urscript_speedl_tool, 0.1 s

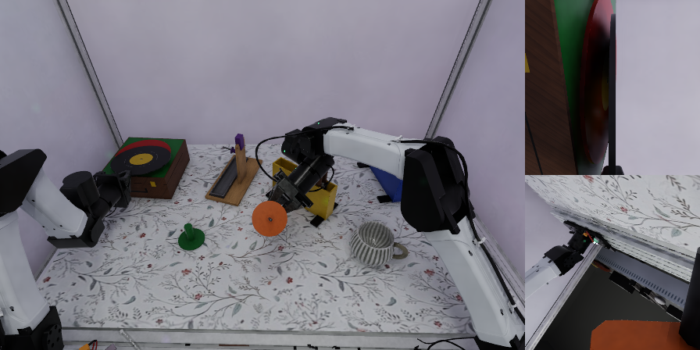R 0 494 435, -71 43 -56, 70 56 -45, 20. L -397 535 638, 10 13 99, 1 -99 13, 3. Camera 654, -1 65 76, 100 2 0

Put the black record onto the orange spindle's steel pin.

speedl(in_tool([0.000, 0.000, 0.000, 0.00, 0.00, 0.00]), a=5) # right
rq_move(255) # right
speedl(in_tool([-0.074, 0.112, -0.082, 0.00, -0.27, 0.12]), a=5) # left
rq_move(255) # left
